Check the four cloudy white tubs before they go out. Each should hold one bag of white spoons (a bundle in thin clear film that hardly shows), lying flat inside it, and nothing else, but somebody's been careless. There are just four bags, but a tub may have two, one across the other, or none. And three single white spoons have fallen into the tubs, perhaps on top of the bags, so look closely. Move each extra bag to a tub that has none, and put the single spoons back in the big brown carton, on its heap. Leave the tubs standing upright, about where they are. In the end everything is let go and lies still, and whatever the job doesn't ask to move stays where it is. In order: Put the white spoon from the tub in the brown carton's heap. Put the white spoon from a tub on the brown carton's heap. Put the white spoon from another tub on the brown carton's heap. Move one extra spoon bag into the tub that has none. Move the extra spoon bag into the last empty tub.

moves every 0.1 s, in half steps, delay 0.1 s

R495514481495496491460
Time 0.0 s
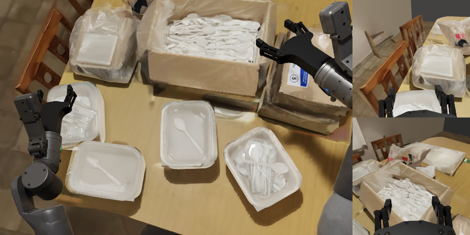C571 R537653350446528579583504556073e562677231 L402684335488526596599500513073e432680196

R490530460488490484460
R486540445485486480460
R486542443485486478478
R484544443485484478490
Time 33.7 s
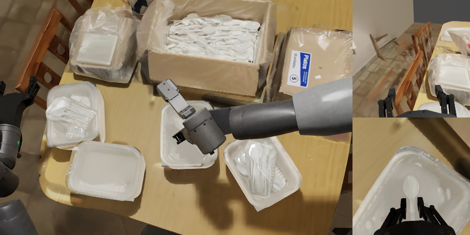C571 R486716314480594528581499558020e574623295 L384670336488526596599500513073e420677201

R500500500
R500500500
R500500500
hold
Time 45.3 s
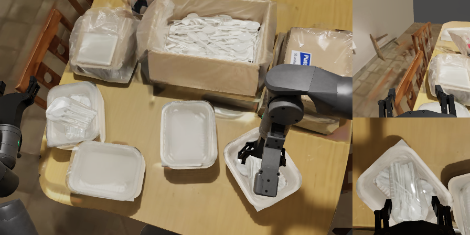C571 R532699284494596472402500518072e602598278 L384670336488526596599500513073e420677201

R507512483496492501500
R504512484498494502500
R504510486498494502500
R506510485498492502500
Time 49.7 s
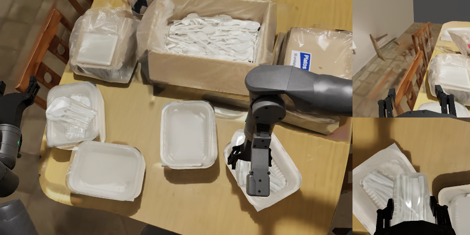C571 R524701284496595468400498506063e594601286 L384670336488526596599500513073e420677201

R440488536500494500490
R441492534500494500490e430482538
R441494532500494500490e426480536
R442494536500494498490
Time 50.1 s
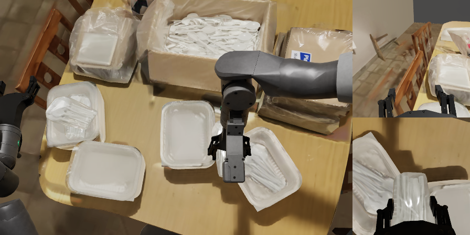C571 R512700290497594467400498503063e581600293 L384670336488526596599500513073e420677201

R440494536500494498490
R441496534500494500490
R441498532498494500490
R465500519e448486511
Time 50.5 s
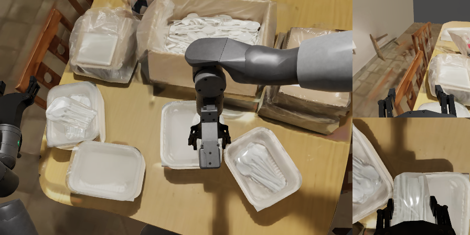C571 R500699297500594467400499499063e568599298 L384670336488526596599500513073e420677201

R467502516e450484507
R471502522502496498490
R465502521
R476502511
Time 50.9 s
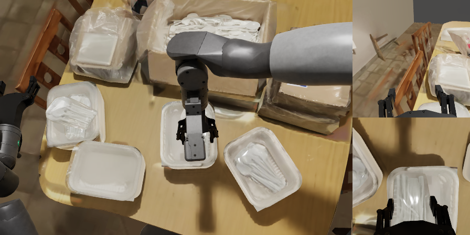C571 R494700301501594467400500497063e558597300 L384670336488526596599500513073e420677201

R485508506e469492502
R487512504498498500490e469492502
R491510509
R491508507
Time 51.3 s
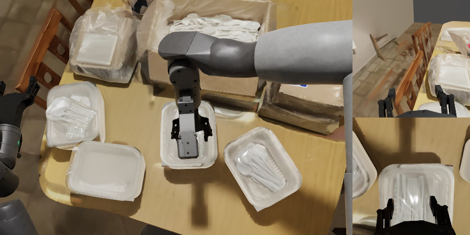C571 R491702302501594466400500496063e553597301 L384670336488526596599500513073e420677201

R492510503
R492510503
R492510503500498500490
R494508501
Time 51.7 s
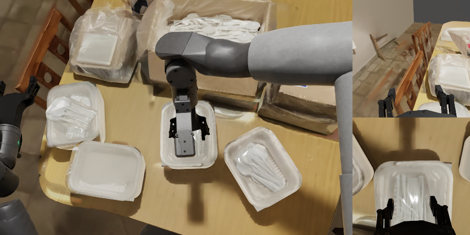C571 R489704303502594466400500495063e550599301 L384670336488526596599500513073e420677201

R496504499
R498500500
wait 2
R500512500501498496490
R502524500501498492490
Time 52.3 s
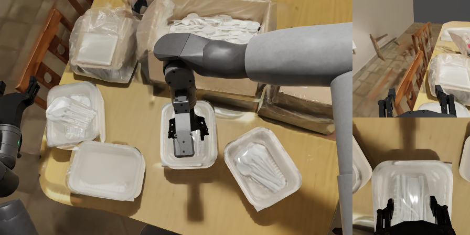C571 R488705304502594466400500495063e549600301 L384670336488526596599500513073e420677201

R502522498499500492490
R502520498
R500518500
R502518500
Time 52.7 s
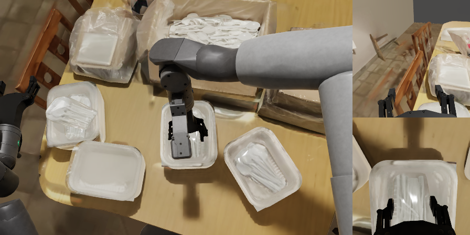C571 R489709304506594466400504494063e546602301 L384670336488526596599500513073e420677201

R500516500
R500514500
R500514498
R500514500
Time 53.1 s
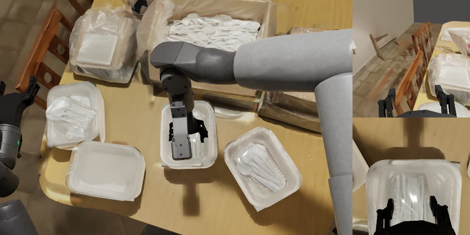C571 R489712304506594466400504495063e545604301 L384670336488526596599500513073e420677201

R500510498
R500504500
hold
hold
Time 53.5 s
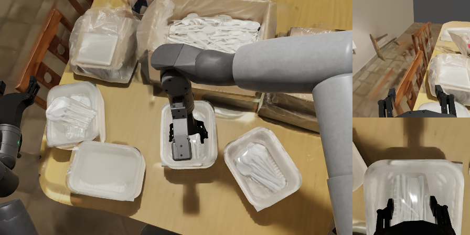C571 R489714304506594466400504495063e544605301 L384670336488526596599500513073e420677201

hold
R502500500500500500514
R502498500500500500510
R500470500500500500509
R500442500
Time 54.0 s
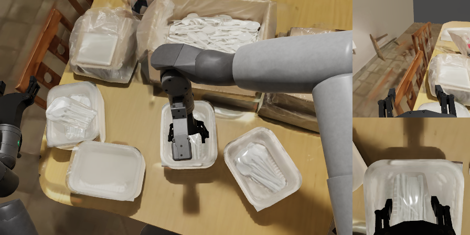C571 R489713303506594466400504494070e545604301 L384670336488526596599500513073e420677201

R497414504
R499400504
R497394506
R497396506
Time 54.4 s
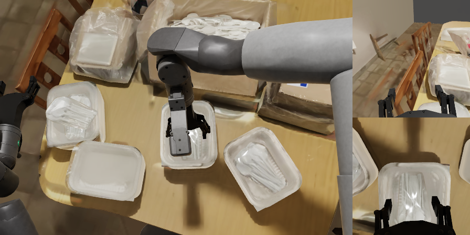C571 R489697303506594465400505494072e548596300 L384670336488526596599500513073e420677201

R497436506e504448488
R499476506e495468493
R504498503
hold
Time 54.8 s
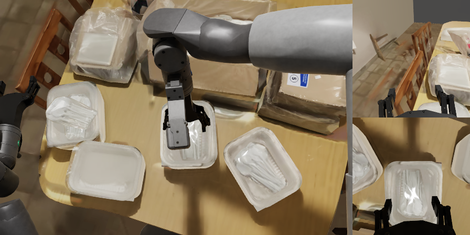C571 R489687304506594466400504495072e550588299 L384670336488526596599500513073e419677201

hold
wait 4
L507506497490504513500
L515514494478508523500
L521512495476512529500
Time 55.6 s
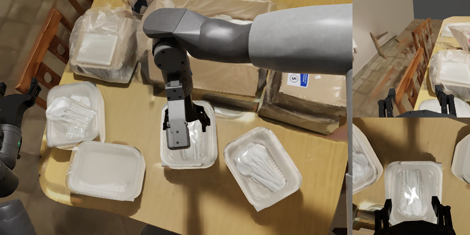C571 R489687304506594466400504495072e550587299 L385672336487530594599506511073e417676201

L523510495478514529500
L523512493476514529500
L523512493476516529500
L523510495478518529500
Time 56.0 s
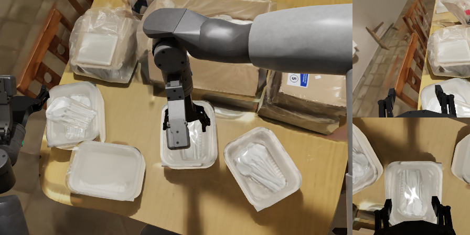C571 R489687304506594466400504495072e550587299 L389675334488544589596527499073e407672201

L521512495476518527500
L521512495476518527500
L519510495476520527500
L521512495476522525500
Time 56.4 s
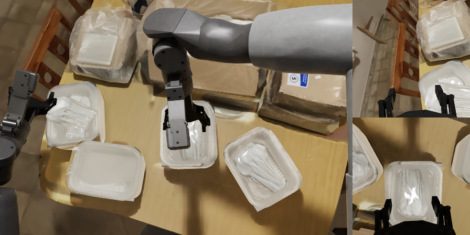C571 R489687304506594466400504495072e550587299 L393679333490557581588543481073e397664204

L517512494476520525500
L517514494476522525500
L517514494477524523500
L515512494478524523500
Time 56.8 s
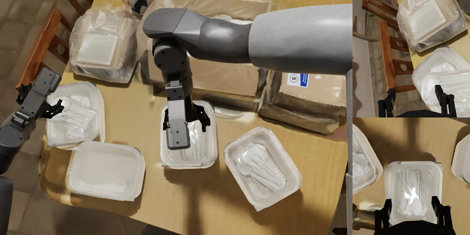C571 R489687304506594466400504495072e550587299 L398682331492569572576551459073e388654209

L515512494479524521500
L517512494477526519500
L515512496477526519500
L515512496479526519500
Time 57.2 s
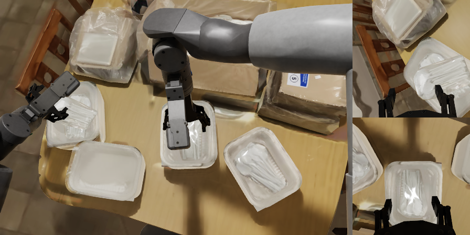C571 R489687304506594466400504495072e550587299 L402686329494579560559552438073e382645215

L517512496477528519500
L517512494477530517500
L517510496480530515500
L517514496478530513500
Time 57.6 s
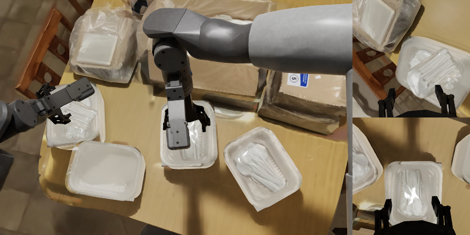C571 R489687304506594466400504495072e550587299 L406689327495588548538546420073e381637222

L519514497478530513500
L517514496480530511500
L519514495478530509500e504454539
L517514496478532509500e506450541
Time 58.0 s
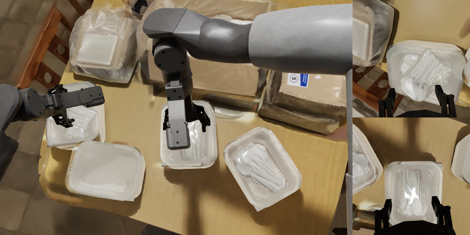C571 R489687304506594466400504495072e550587299 L410693325497594534516534407073e382632229

L510510499480532511500
L515514494479532507500
L519516495479532505500
L510508499488518502500e510466526
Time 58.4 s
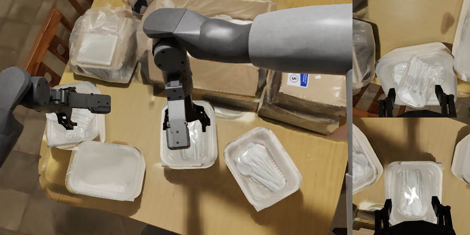C571 R489687304506594466400504495072e550587299 L413696324498598520492520402073e384626236

L510508499490516501500e509460523
L500506498489520505500
L507510497488520502500
L506506499492512501500
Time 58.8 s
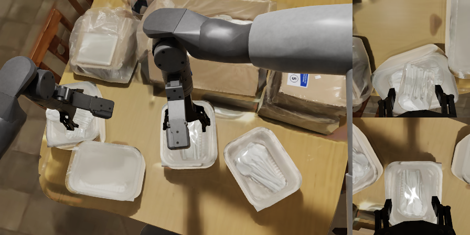C571 R489687304506594466400504495072e550587299 L415698323499599511478511403073e387621241

L506508501492512501500e511470520
L506510499490516499500e515464524
L498508502490520503500
L498508502492514501500
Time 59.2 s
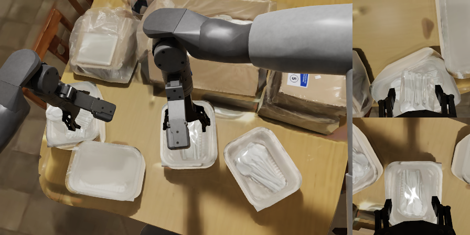C571 R489687304506594466400504495072e550587299 L417700322501600504468505406073e389617245

L502504500496506501500
Le503486507
Le501486504
hold
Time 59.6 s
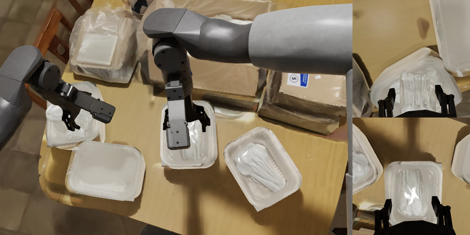C571 R489687304506594466400504495072e550587299 L417701322501600501463502407073e391616247

hold
hold
hold
hold
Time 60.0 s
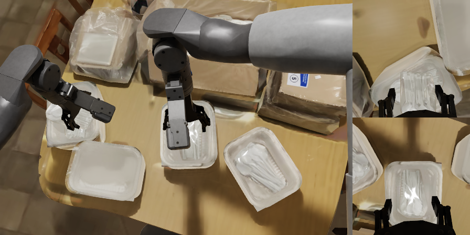C571 R489687304506594466400504495072e550587299 L417701322500600502463502407073e391615247

hold
hold
L500506500
L500512498
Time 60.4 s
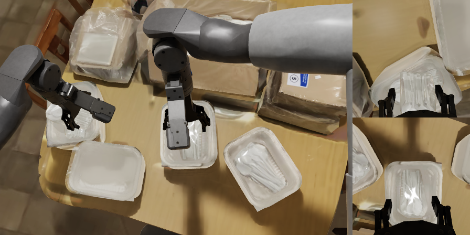C571 R489687304506594466400504495072e550587299 L417701322500600502463502407073e391615247

L501516494498502498500
L499518494e505480507
L497518495e507472509
L488510498
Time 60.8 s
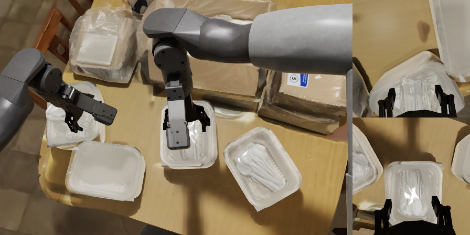C571 R489687304506594466400504495072e550587299 L418704321502600501463502407073e392614247

L494510497
L500514498
L500516498e509488509
L498518498e510484512
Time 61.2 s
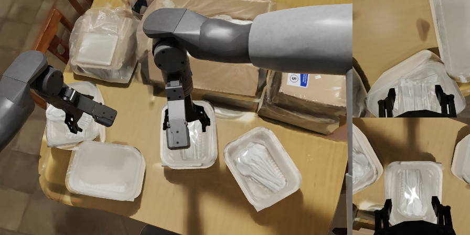C571 R489687304506594466400504495072e550587299 L417706321502600501463502407073e392612248

L492510501
L496506499
L500502500
hold
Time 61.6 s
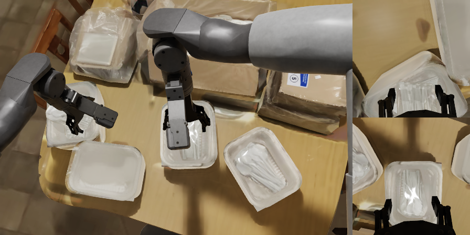C571 R489687304506594466400504495072e550587299 L417708321501600501463502407073e393611249

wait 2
L500502500498500500460
L500502500498500500460
L498502498500500500460
L498502498500500500460
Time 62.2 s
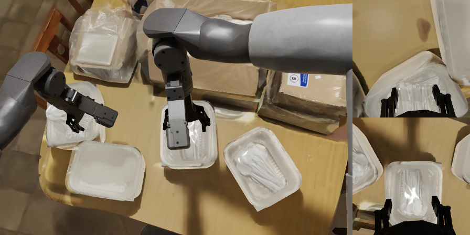C571 R489687304506594466400504495072e550587299 L417708322501600501463501407063e394610250

L498502498500500502460e504492503
Le505492505
hold
hold
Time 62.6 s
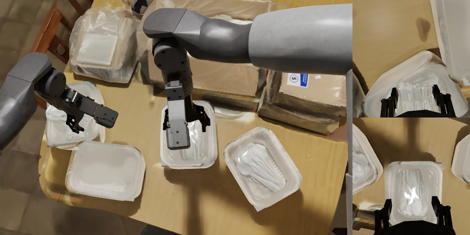C571 R489687304506594466400504495072e550587299 L417708321501600501462501407063e394609250

hold
L507476491
L513450482
L527452467500494498490
L537466457502488498490
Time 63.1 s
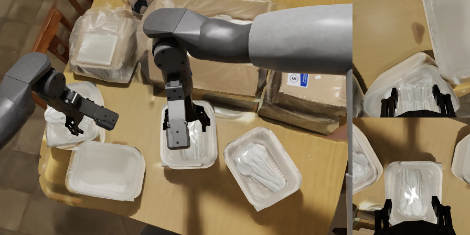C571 R489687304506594466400504495072e550587299 L418704318500600500464500407063e392607248

L544486444500490500490e484464482
L544492444500490500490e490464486
L539500443500490502490
L539504443502490500490
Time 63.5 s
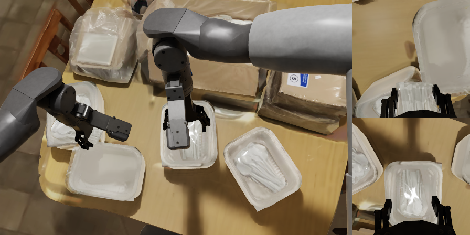C571 R489687304506594466400504495072e550587299 L427701307500600500472500404063e389601244

L543506441500490500490
L543506441500488500490
L527502467500494498490
L522502471500496498490
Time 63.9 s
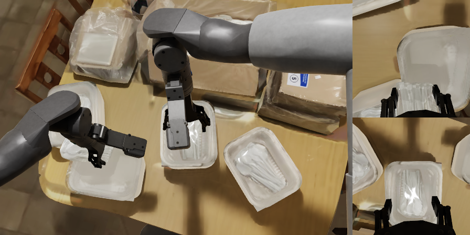C571 R489687304506594466400504495072e550587299 L434703296500600500480500402063e387601242

L523504469502492500490e500494498
L527506464500494500490e502496500
L515502480
L512504486500498500490
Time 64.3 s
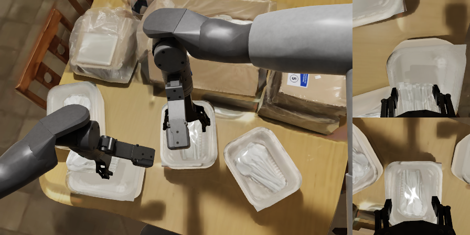C571 R489687304506594466400504495072e550587299 L438704289500600500484500401063e386601241

L514506486
L514506486500496500490
L512504490
L512504490
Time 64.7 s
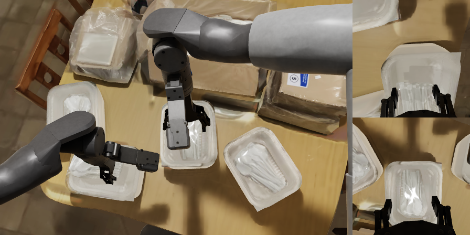C571 R489687304506594466400504495072e550587299 L440705286500600499487499401063e386602241

L512504490500498498490
L510504489
L507502493
L505500497
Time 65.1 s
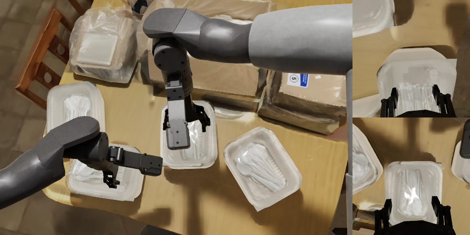C571 R489687304506594466400504495072e550587299 L442706284500600499487499401063e386604241

hold
hold
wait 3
L500508500500502502490
L500516498498504502490
